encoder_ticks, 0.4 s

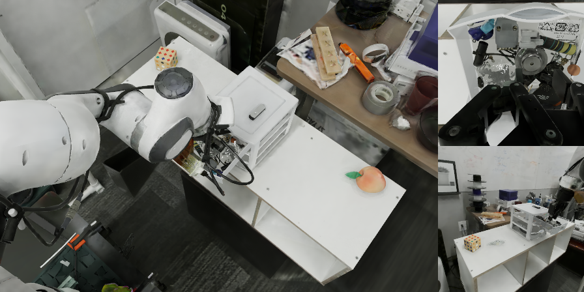R joints 11 1 -11 -139 -2 154 2, 547 4 465, 23 0 -97, 1 100 0, 40. Camera 215 -326 1333, 35 31 -89, 67 -75 0
2172,2054,1927,467,2027,3798,2072,40

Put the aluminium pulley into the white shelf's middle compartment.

2170,2087,1926,471,2042,3829,2057,40
